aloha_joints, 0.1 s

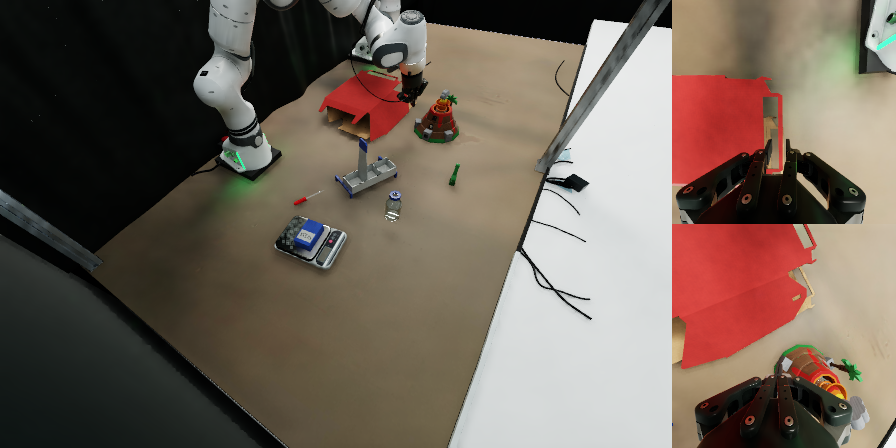R joints 22 28 26 -115 6 155 -109, 445 -20 125, 2 34 -94, 54 79 30, 0. L joints -48 -17 -11 -165 -6 148 131, 187 232 128, 0 0 -100, 5 100 0, 26. Camera 811 -1087 771, -37 48 -80, 84 54 -6
[-0.830, -0.288, -0.194, -2.878, -0.113, 2.590, 2.283, 0.29, 0.378, 0.493, 0.449, -1.999, 0.099, 2.709, -1.910, 0.00]

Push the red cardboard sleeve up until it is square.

[-0.836, -0.286, -0.192, -2.884, -0.120, 2.602, 2.293, 0.29, 0.408, 0.566, 0.452, -1.952, 0.043, 2.749, -1.964, 0.00]
